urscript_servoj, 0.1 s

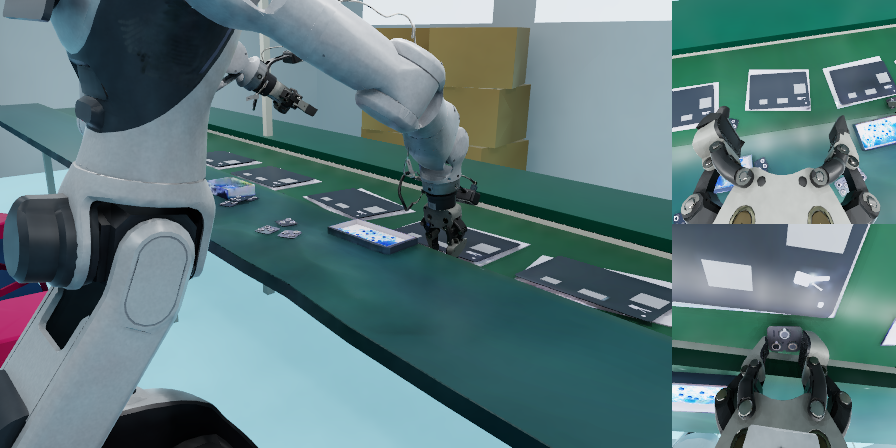R joints -28 -60 9 -61 -15 23 55, 495 -220 -19, 18 2 -98, 17 -99 1, 44. L joints 89 -85 -94 -127 79 -8 -63, 460 246 239, 82 -12 -56, -15 -99 -1, 121. Camera -422 -1025 428, 58 75 -30, 79 -61 0
servoj([-0.4846, -1.0397, 0.1575, -1.0567, -0.2659, 0.3967, 0.9557]) # right
rq_move(162) # right
servoj([1.5517, -1.4849, -1.6372, -2.2143, 1.3703, -0.1332, -1.1010]) # left
rq_move(0) # left

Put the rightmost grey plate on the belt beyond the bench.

servoj([-0.4948, -1.0583, 0.1575, -1.0259, -0.2645, 0.3806, 0.9403]) # right
rq_move(175) # right
